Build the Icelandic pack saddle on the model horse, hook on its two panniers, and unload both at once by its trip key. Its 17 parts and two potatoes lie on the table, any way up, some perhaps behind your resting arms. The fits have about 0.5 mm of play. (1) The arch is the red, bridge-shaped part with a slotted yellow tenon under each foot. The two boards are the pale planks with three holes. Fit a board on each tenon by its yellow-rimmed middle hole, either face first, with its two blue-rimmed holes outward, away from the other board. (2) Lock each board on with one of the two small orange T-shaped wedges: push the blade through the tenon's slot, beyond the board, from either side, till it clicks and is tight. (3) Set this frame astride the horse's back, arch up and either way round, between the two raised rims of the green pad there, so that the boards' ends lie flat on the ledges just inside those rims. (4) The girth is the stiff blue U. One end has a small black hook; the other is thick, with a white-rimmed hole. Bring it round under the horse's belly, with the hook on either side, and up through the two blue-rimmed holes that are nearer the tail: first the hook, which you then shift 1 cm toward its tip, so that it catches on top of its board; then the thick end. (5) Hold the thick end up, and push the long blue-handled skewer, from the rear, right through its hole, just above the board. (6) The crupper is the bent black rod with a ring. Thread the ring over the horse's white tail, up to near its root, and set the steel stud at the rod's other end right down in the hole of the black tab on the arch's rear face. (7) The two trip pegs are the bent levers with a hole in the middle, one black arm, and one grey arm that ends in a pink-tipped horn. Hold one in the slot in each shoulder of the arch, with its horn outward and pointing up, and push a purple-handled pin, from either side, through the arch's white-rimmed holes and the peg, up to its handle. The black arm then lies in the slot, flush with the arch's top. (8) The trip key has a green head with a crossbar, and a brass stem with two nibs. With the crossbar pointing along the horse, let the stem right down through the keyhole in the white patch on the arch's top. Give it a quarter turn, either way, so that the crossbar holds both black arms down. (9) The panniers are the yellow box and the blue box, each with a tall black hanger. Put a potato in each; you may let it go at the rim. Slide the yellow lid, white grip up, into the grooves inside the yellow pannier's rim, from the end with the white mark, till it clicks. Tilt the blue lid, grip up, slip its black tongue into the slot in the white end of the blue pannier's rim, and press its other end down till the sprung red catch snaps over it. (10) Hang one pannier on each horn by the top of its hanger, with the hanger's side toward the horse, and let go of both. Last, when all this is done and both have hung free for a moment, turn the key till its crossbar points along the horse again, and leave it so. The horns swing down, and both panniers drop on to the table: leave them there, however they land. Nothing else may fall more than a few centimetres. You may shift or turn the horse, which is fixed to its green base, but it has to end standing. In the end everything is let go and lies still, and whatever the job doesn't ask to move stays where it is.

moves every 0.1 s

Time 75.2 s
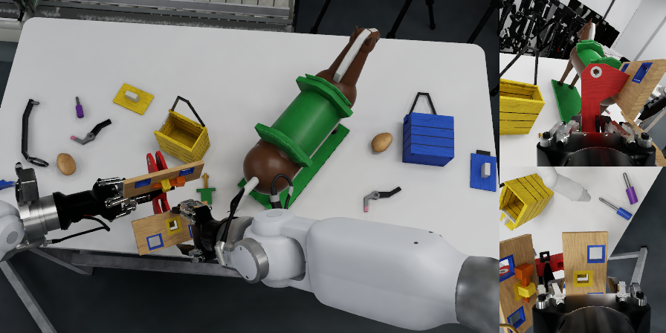C569 R463724304440575526521546414064e575614258 L457729325590526534543450425026e351691219

R498498500
R498498500
R498498500
R498498500
hold
hold
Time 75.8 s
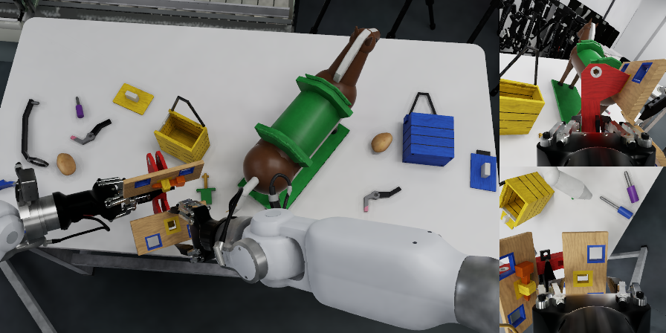C569 R462724304440575526521547414064e575614258 L457729325590526534543450425026e351691219

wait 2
R499502502
R498505503500500498490
R498506503
R497506502
R498507502
